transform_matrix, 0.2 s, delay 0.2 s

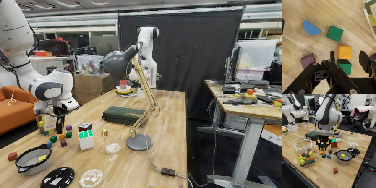R 526 249 61, -5 24 -97, 67 73 14, 48. Camera 144 -467 493, 84 46 -30, 48 -88 2
matrix: -0.738 0.673 -0.049 0.526 0.646 0.726 0.238 0.249 0.196 0.144 -0.970 0.061; gripper: 0.048

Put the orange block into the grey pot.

matrix: -0.716 0.698 -0.024 0.532 0.676 0.702 0.224 0.249 0.173 0.144 -0.974 0.051
